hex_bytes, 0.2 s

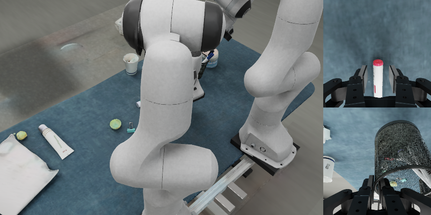R 154 800 1083, -65 68 -34, 52 8 -85, 7. L 79 926 856, -8 99 12, -86 -1 -51, 31. Camera 963, 0 74 68, 100 0 0

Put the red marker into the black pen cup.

800800800800800800FFF7FA80384C7FF8087FEB89
